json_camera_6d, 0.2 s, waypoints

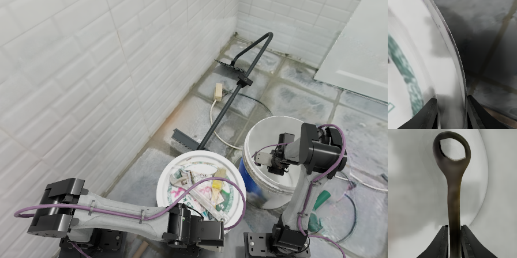R 363 168 1075, 6 29 96, 25 -93 26, 10. L 2 333 723, 16 46 87, -18 89 -43, 24. Camera 1077, 2 -55 -84
{"right": {"position": [0.363, 0.168, 1.075], "rotation": [-0.966, -0.226, 0.126, 0.253, -0.931, 0.264], "gripper": 0.010}, "left": {"position": [0.002, 0.333, 0.723], "rotation": [0.971, 0.086, -0.224, -0.177, 0.886, -0.429], "gripper": 0.024}}

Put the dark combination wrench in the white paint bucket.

{"right": {"position": [0.360, 0.193, 1.104], "rotation": [-0.965, -0.235, 0.117, 0.258, -0.931, 0.258], "gripper": 0.000}, "left": {"position": [0.002, 0.333, 0.724], "rotation": [0.971, 0.087, -0.222, -0.178, 0.886, -0.429], "gripper": 0.000}}
